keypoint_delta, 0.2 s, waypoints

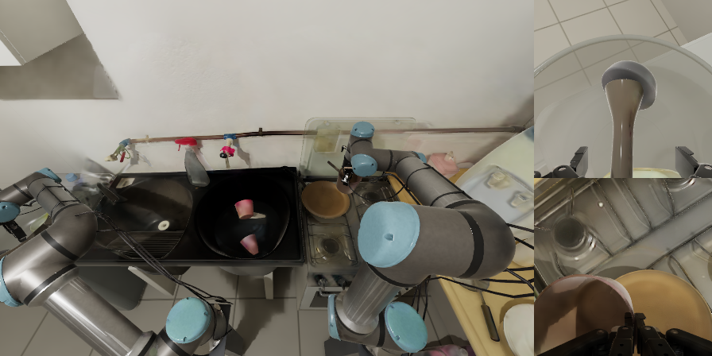R 346 777 649, 6 100 5, -56 8 -83, 5. L -1101 842 438, -29 95 -15, -85 -18 49, 88. Camera 970, -2 75 66, 100 2 0

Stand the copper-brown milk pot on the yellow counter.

R618498494498500498503500506 L500500500504501498496499502
